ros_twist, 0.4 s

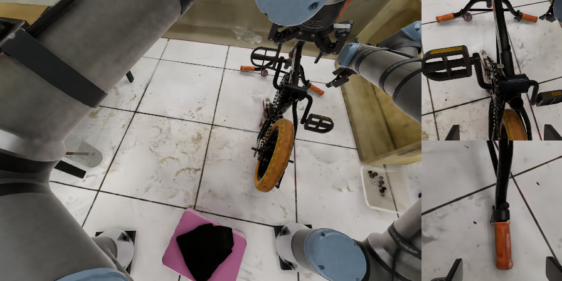R 698 -623 119, 29 23 -93, 80 -60 10, 87. L 449 -240 450, 25 -22 -94, -46 -88 8, 88. Camera 76 -9 741, 44 -3 -90, -3 -100 2

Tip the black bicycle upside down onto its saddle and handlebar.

right_twist: {linear: {x: 0.000, y: 0.000, z: 0.000}, angular: {x: 0.00, y: 0.00, z: 0.00}}
right_gripper: {position: 0.087}
left_twist: {linear: {x: 0.000, y: 0.000, z: 0.000}, angular: {x: 0.00, y: 0.00, z: 0.00}}
left_gripper: {position: 0.088}
